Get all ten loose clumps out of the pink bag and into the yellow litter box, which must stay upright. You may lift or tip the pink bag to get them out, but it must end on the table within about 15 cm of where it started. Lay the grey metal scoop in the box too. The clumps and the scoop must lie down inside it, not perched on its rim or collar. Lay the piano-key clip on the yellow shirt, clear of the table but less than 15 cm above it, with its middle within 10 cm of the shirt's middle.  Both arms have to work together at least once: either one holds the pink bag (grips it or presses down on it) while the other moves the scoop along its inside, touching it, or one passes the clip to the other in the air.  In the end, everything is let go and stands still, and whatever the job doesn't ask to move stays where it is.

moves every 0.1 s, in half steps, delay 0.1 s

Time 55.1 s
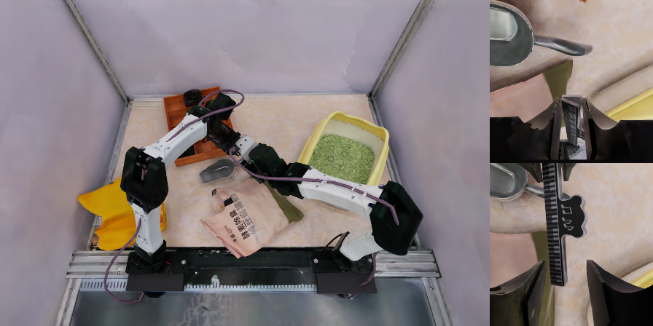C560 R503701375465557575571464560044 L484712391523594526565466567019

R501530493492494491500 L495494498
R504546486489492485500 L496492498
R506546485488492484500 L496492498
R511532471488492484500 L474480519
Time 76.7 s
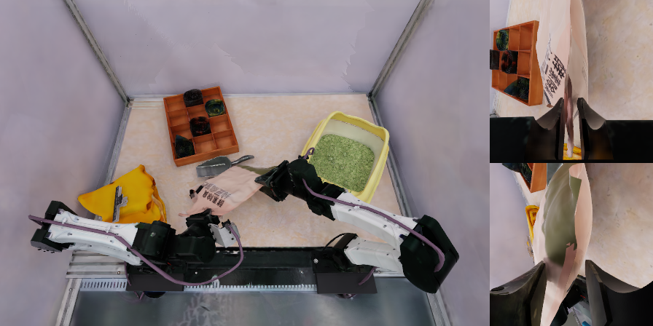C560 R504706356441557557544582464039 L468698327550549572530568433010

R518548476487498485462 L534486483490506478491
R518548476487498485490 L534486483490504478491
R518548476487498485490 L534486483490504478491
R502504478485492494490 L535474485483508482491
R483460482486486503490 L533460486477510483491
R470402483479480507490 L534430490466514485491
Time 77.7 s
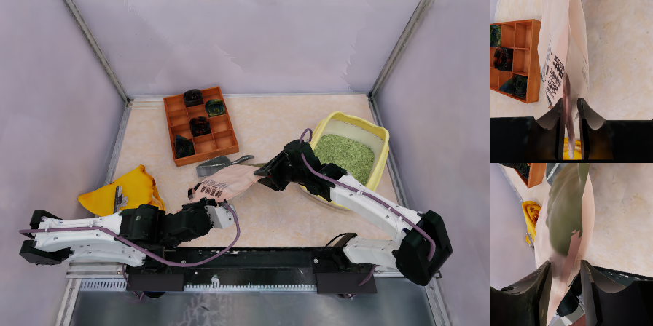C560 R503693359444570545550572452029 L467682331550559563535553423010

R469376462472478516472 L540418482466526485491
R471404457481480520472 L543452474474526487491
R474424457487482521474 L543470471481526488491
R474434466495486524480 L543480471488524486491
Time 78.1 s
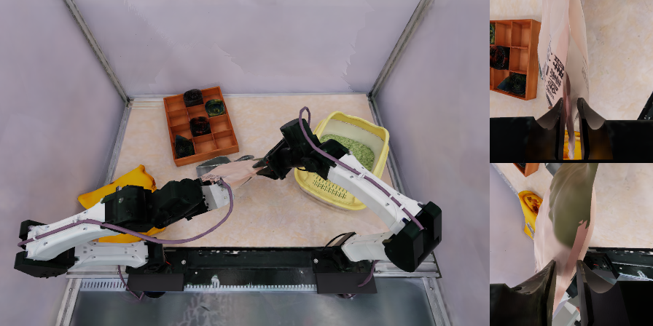C560 R503685358446576535554564445020 L467674332552564556536543417010

R473434472499486526481 L543482474490522487491
R471432477501486527481 L542480476493522488491
R469430478503486526490 L541480479493522488491
R469430478503486526490 L541478479493522488491
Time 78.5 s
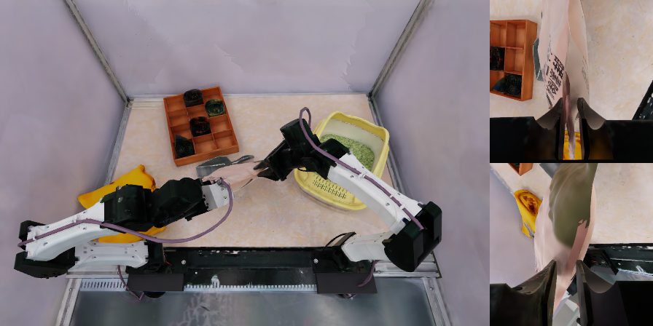C560 R503686357446577533554562443020 L468674331552565555536542417010

R469430478503486526490 L541480479493522488491
R468430479503486526490 L541478479493522488491
R469428481504486528490 L541478479493522488491
R469428481504486528490 L541478479493522488491
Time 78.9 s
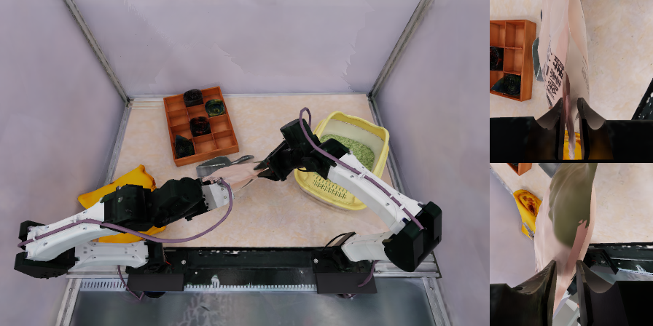C560 R503686357446578533554562443020 L468674331553565555536541416010

R469428481506486527490 L541478479496522489491
R469428481506486527490 L541478479496522489491
R473436476510488526490 L543492474499524489491
R478444469515490526490 L544506468503526489491
R486462460522494527490 L547534457511528491491
R495476450531498526490 L548560450517532493491
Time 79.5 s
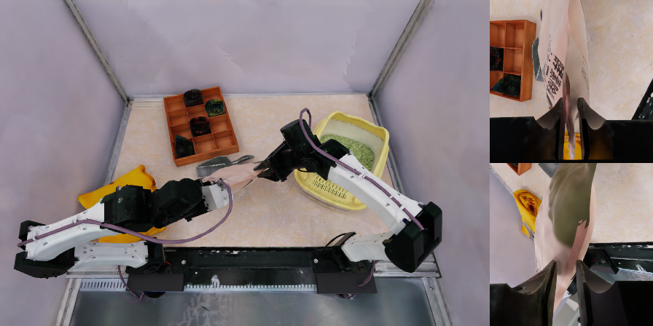C560 R504688356446577534553562442020 L468676330553564555535543417010

R501484444540502526490 L550576446523532496491
R501482449546504525490 L548582447527532499491
R497476458547504526490 L543578455528528500491
R495478466543506524485 L542578460524526502491
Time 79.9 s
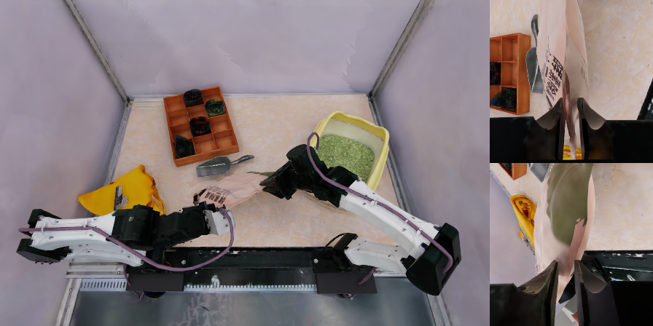C560 R509695346448571547549570448014 L470688323561555557526554420010

R493484476537506521487 L540562466518520499491
R491486480530506517487 L540550468514516497491
R491488484522504515487 L537534472508514493491
R493492488516504512490 L536522475503510489491
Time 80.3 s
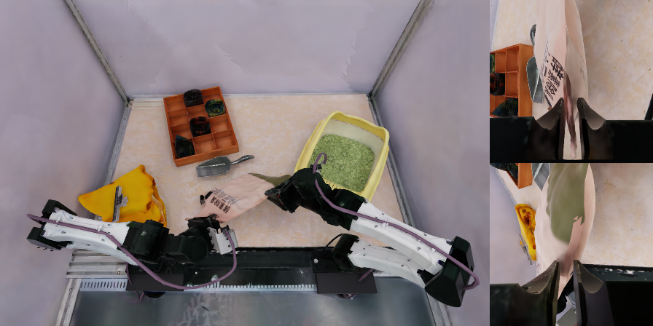C560 R512700343451565558547576455014 L473697321563549560523563425010

R499498494508504507540 L538506478497506483491
R502508496504504502540 L538496478493504479491
R502508496500504500540 L535494480492504482491
R507510501500506500539 L528502480489508488491
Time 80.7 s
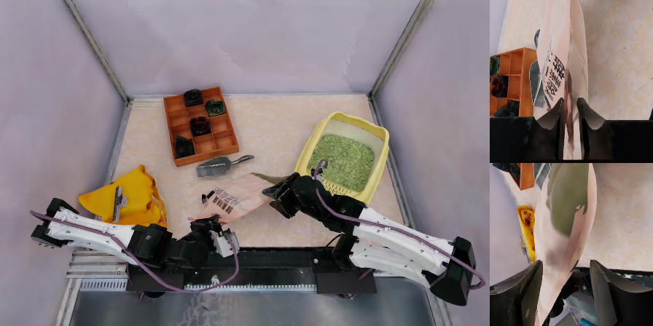C560 R512701342451563560547577457053 L475696321564544563527564428010

R506504503501506502536 L525504479490508490491
R506504503503506501524 L524504477491508492491
R506502503503506501500 L526504476491510492491
R505498504501506502500 L524506477491510492491
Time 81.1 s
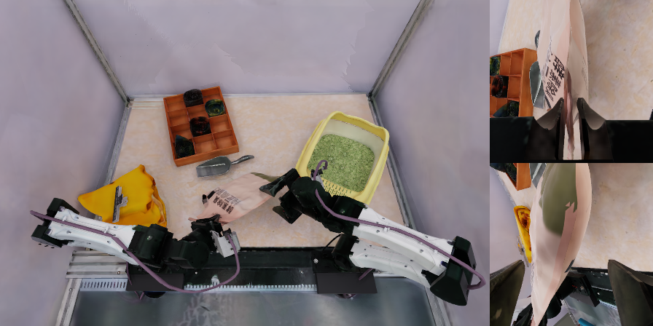C560 R512702341452564560548577457088 L475696321564544563528564428010

R505498504502506503500 L524504477491508492491
R505498504502506503500 L524504477491510492491
R505498504502506503500 L524504477489510493491
R505498504502506503500 L524506477489510493491
R505498504502506503500 L524504477489510493491
R503496505502504503500 L524506477489510493491
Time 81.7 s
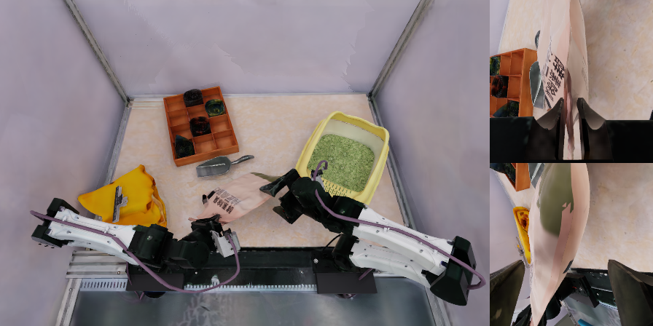C560 R513703341452564560547576456088 L475696321564544563528564428010

R500492504 L526504476489510493491
R499492503 L526504476489510493491
R499494503 L526504476489510493491
R499494503 L526504476489510493491
R499494503 L526504476489510493491
R499494503 L524504477491510492491
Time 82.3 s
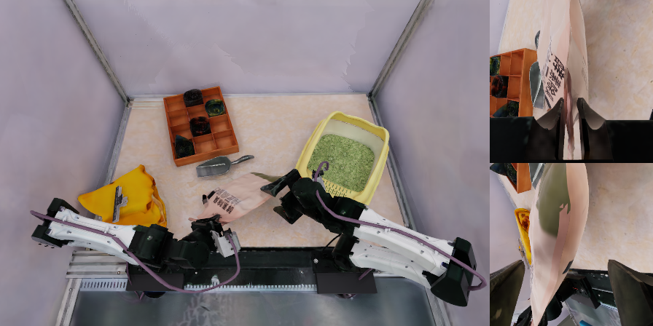C560 R513702341452564561546577456088 L475696321564543563528563428010

R499494503 L519506480490508494491
R499496503 L514506480491508496491
R499496503 L514506480491508496491
R499496503 L512506481491508496491
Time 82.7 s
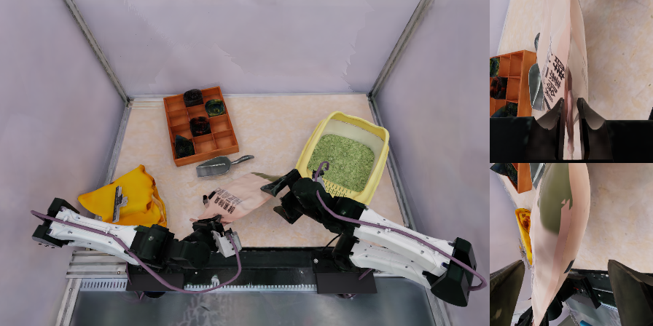C560 R513702342452563561546577456088 L476696321564543563529563428010

L512506481491508496491
L512506481491508496491
L512506481491508496491
L512506481491508496491
L512506481491508496491
R492508514502496499500 L511506482491508496491
R483518526503492498500 L510506485492508498491
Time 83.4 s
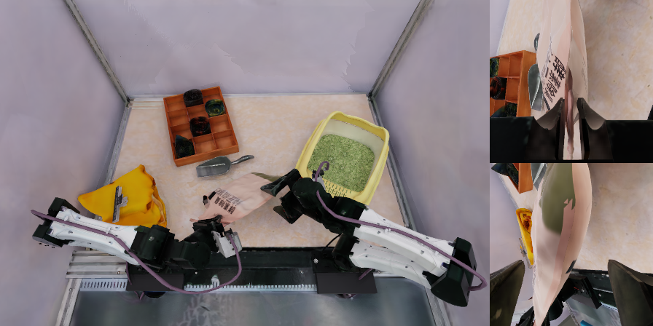C560 R513702342452563561546578456088 L477696320565542563530562427010

R473534541507484496500 L507508487493508499491
R465548547508476493500 L506508490494508501491
R462548542506474494500 L506508490494508501491
R459532537507476501500 L503508489494508501491
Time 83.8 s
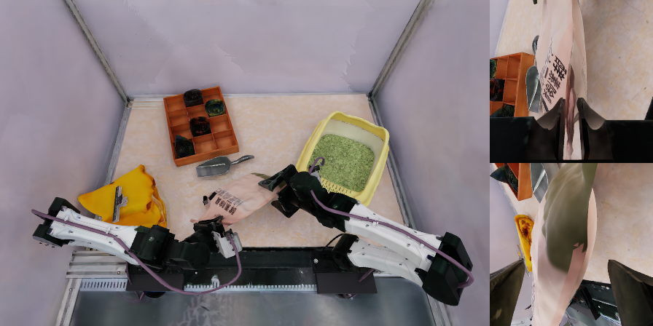C560 R511709350453565560550576458088 L477696320566542562530561427010

R462516526507480505500 L503508489494508501491
R468504520508484507500 L503508489494508501491
R476502511506486506500 L503508489495508503491
R484504504504490502500 L503508489494508501491
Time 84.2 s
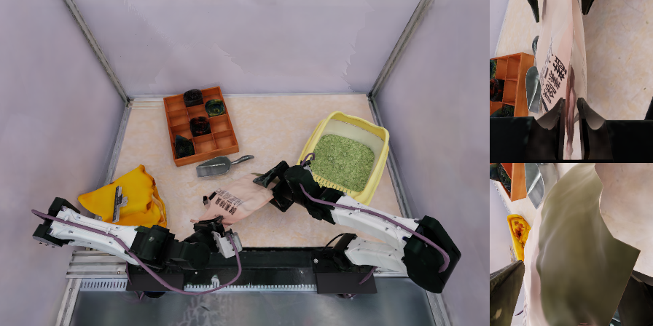C560 R507712354449562559551577462088 L477696320566542562530561427010

R490504499503490501500 L503508489494508501491
R490504499501492502500 L503508489495508503491
R492504498500492500460 L503508489495508503491
R494504497500494500460 L503510489495508503491
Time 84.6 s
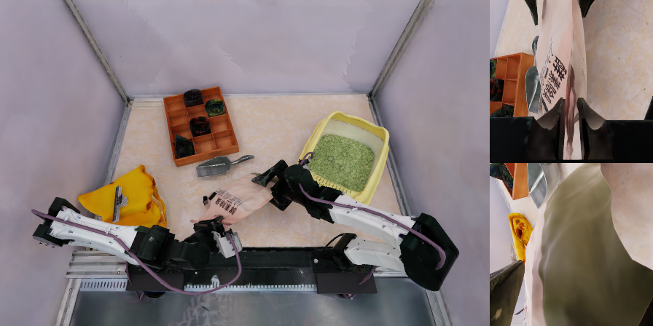C560 R506712354449562559551577463079 L477696320566542563531560427010

R492500498501494502460 L503510489496508505491
R495506496499494498460 L501510490497508506491
R495506496501494497460 L501510490498508505491
R495506496501494497460 L501510493498508505491
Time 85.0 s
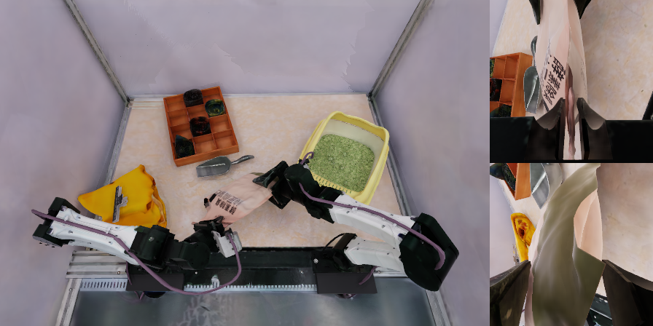C560 R506711355448561559550578463074 L477696320566542562532559426010

R495506496501494497490 L502510492497508506491
R498506497499494498490 L502510492497508506491
R498506497499494498490 L501510490497510506491
R495506496499494498490 L501510490498508505491
R494506494501492497490 L501510490498510505491
R494506494501492497490 L501510493498508505491
R494506494499494498490 L501510493497508506491
R494506494499494498490 L501510493497508506491
R494506494499494498490 L501510490497508506491
R495506496499494498490 L501510490497510506491
R495506496499494498490 L501510493497508506491
R495506496499494498490 L500510491497508506491
R495506496499494498490 L500510491497508506491
R495506496499494498490 L501510493498508505491
R480456502502492508490 L493498499493510513491
R464406506504492519490 L484488509489510518491
R457352508498492524490 L474458519477512520491
R451302511493494529490 L466434526467514523491
R448276509491496533490 L460422527464514525491
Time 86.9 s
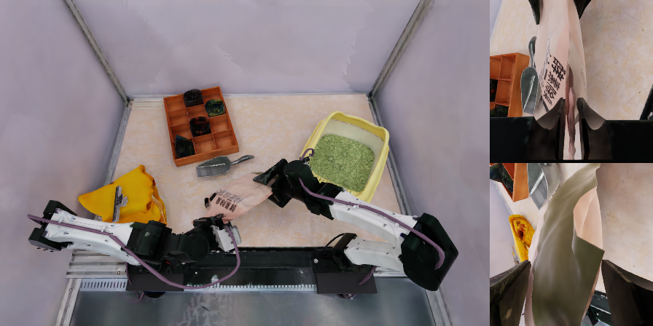C560 R507707356452567556551573456074 L478689322568546558533551420010

R445262501493496536490 L455428521463516528491
R447288491493494536490 L459454509465518527491
R453316485494492533490 L466480496465520527491
R453348483501490534490 L470518487473518529491
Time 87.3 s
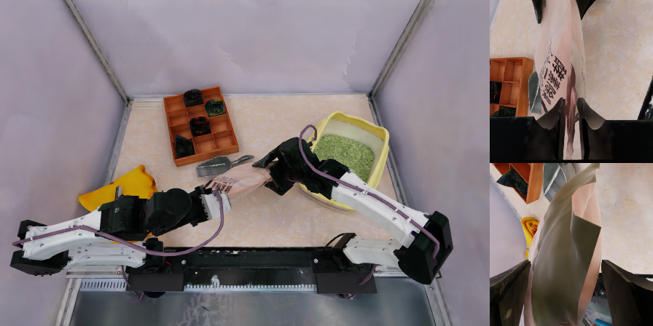C560 R506690358457575551550567445074 L475669328571549550534538414010

R452366484507488537490 L473540481480516530491
R449378487514486540490 L474554478486514533491
R447378491515486542490 L472558479489514534491
R444374495518486545490 L471554482489512534491
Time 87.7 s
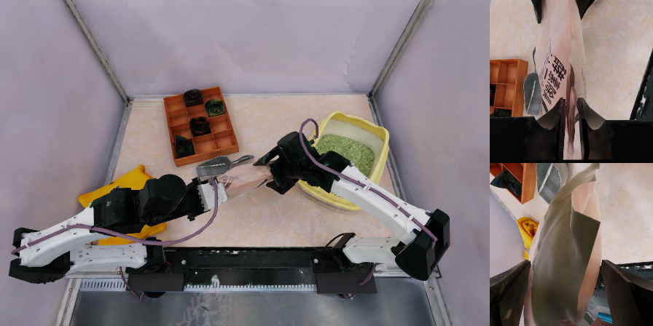C560 R507689356460578547551562441074 L475667328573551546533534412010

R443372498520486544490 L471554482491512533491
R443372498520486544490 L470554483491512533491
R442372498520486544490 L470552483491512533491
R442372498520486544490 L470552483491512533491
R442372498521486545490 L470552483491512533491
R442370498521486545490 L471552484491512533491
R442372498521486545490 L471552484491512533491
R442372498521486545490 L471552484491510533491
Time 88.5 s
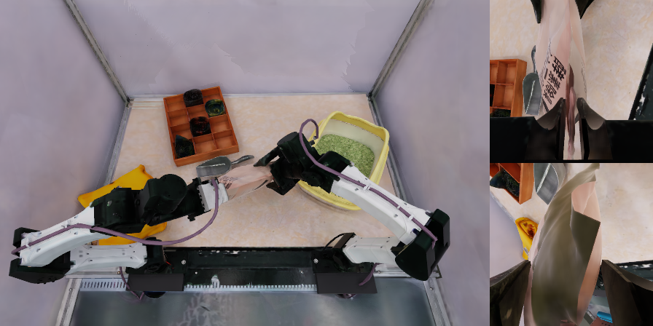C560 R507690356460579547552561440074 L475667328573552545532533411010

R443370500521486545490 L471552484492510530491
R441370501521486545490 L471550484492510530491
R441368501521486545490 L471550484492510530491
R441368501521486545490 L469550485492510530491
R441368501521486545490 L469550485492508530491
R441368501522486547490 L469550485493508529491
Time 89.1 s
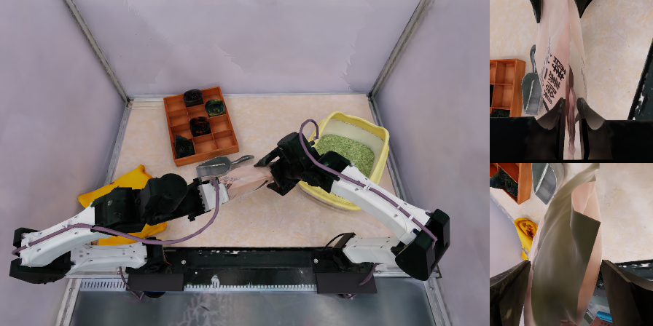C560 R508690356460579546552561440074 L475668328573552545531533411010

R439368502524486546490 L469550485494508531491
R441370501523486545490 L469550485493510529491
R439368502524486546490 L469550485493508529491
R441370501524486546490 L469550485493508529491
R440370504524486546490 L469550485493508529491
R440370504524486546490 L469550485492510530491
R463352503527494544490 L485532490498514529491
R486336503533502541490 L500512496502518529491
R529308502540516537490 L529486507511528528491
R567288501546530533490 L557466516517536525491
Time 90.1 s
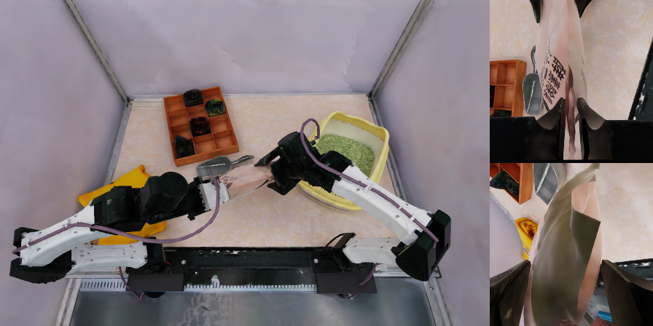C560 R510686355462578549550562440074 L477664328573553544528535411010

R599286497549538530490 L583458524518544524491
R615298497547544526490 L597458533519546521491
R622322493543548524490 L606474537516550521491
R625342489540550521490 L610488536514552520491
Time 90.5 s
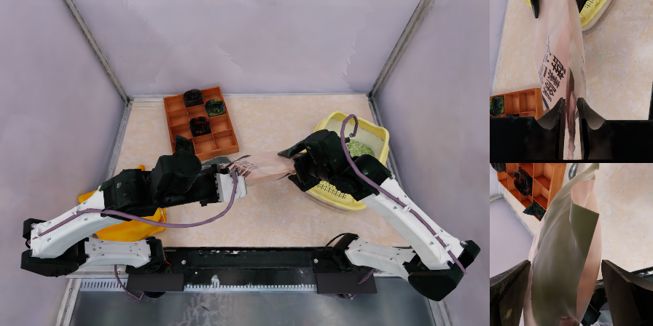C560 R530669354478571567538570439074 L491652332579550535511545411010

R624370483535552521490 L615506536511554519491
R623388481532554521490 L618518534510558517491
R616412478531554519490 L619534532507560517491
R610426479530554517490 L620544529505562513491
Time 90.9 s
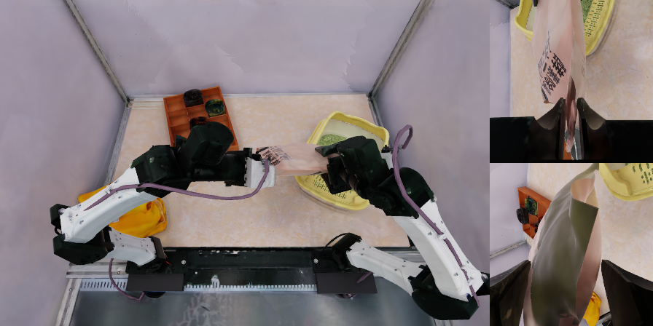C560 R553662349504566575524572435074 L509649339583552520490550414010

R603438483531552515490 L620556526506562510491
R595446485533552514490 L621560523507564508491
R587452492536550512490 L619564524507564505491
R584458498538552511490 L620568526509564504491
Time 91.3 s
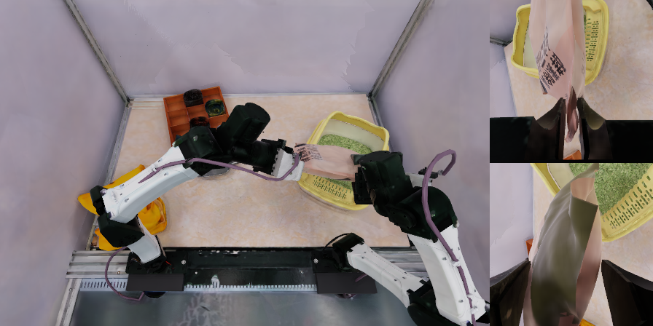C560 R574662342531562572509573433074 L527652345585553502468553422010

R575464506538550506490 L617574528510562501491
R570460513539548501490 L614576527510560497491
R555452536536540491490 L597574530507550492491
R547444551532536484490 L590568534505542484491
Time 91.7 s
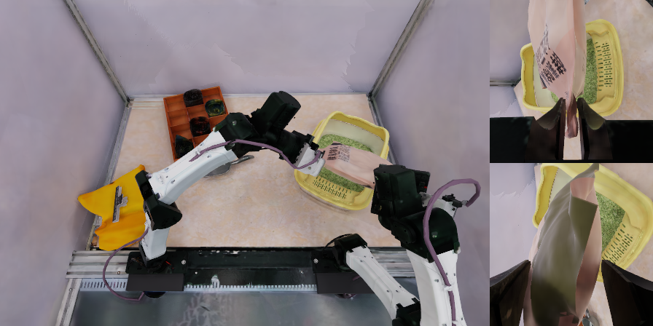C560 R589665335556556560495575434074 L545659352585550484453559435010

R522428572522520474490 L562558532497522479491
R505418589513508470490 L541544532492506474491
R484410601504494466490 L520534523487488473491
R473402598503486469490 L509510508482480469491
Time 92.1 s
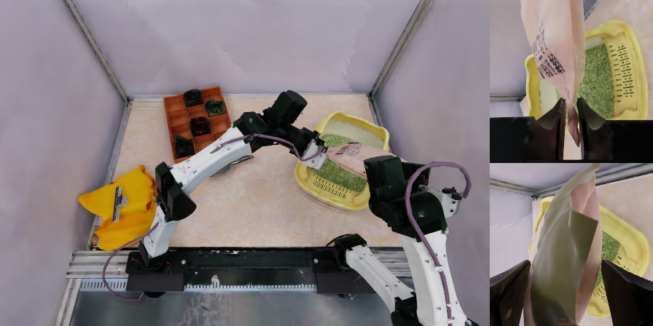C560 R593664342570551551506566426074 L550671362588543483457561434010

R469398591504478470490 L508484491480472465491
R469402584506474469490 L512468484481470462491
R471414583505468468490 L523468480480466461491
R471426583502464467490 L529470479481464458491
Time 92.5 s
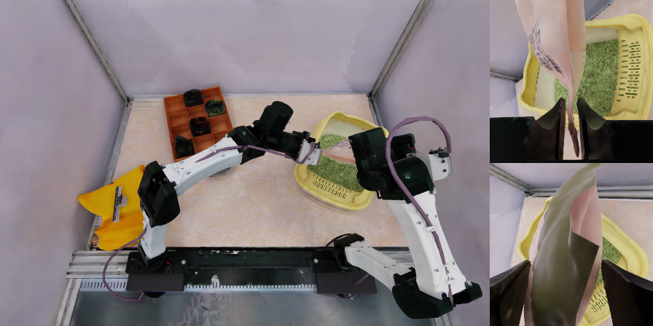C560 R590657352572544553527552419074 L548674366594533499479558422010

R475438578503460464490 L540470477484464456491
R477446573504456466490 L545468477487462452491
R480458571507454464490 L552468482490462450491
R481466568509452463490 L555468483494462448491
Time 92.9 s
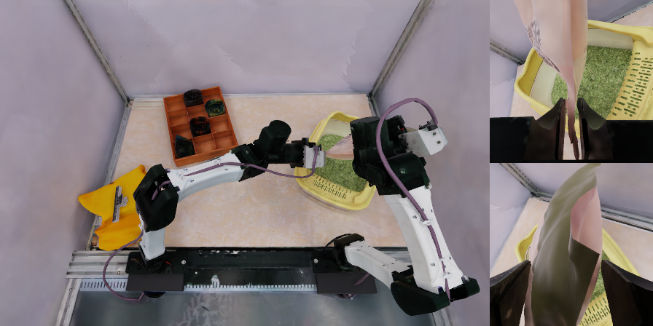C560 R590653359572534561548538421074 L552680366596522518504552415010

R483468563511450459490 L562468488497462442491
R481470559511448455490 L569466491500460436491
R475470553512446452490 L565462493504460429491
R468466548514444451490 L562452495509462426491
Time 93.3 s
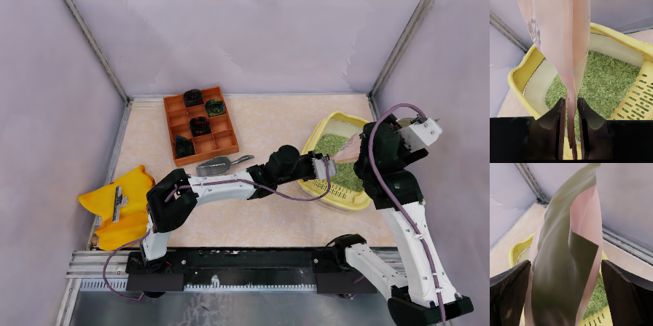C560 R593654363569521569565524428074 L561689364592509537529547416010

R455458539517442449490 L551438497514464423491
R449450531521442447490 L546424499517464421491
R448440518525444447490 L540406502520466422491
R449428508529448445490 L540390502523468423491
